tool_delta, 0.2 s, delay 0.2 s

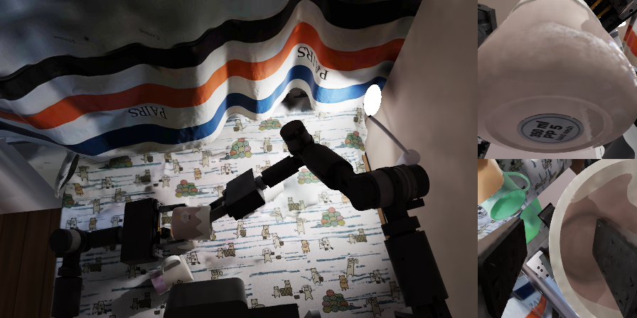R -106 1007 404, -85 36 -38, 4 -68 -73, 41. L -161 985 374, 94 -34 3, -4 -3 100, 84. Camera 1233, -2 87 49, 100 2 0

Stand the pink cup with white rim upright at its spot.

R501498500500499500459 L501499501500500500459
